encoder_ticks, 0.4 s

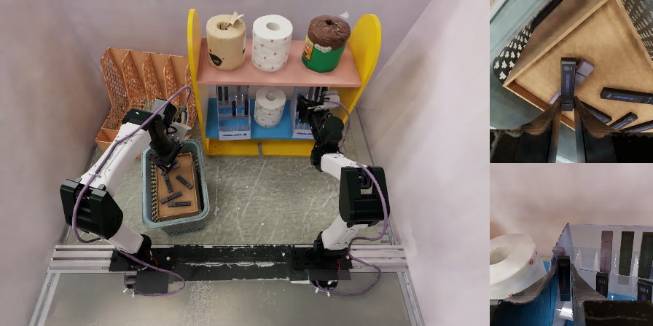R joints 2 96 48 59 -12 11, 493 -246 258, 95 23 20, 27 -95 -14, 13. L joints -18 90 84 -75 3 13, 263 223 173, 15 -9 -98, -51 -86 0, 12. Camera -178 -8 951, 51 -3 -86, -1 -100 3
2074,3135,2598,2715,1917,2168,13,1841,3067,3007,1196,2077,2197,12

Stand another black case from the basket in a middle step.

2074,3154,2586,2711,1917,2168,0,1841,3014,3015,1199,2077,2196,0
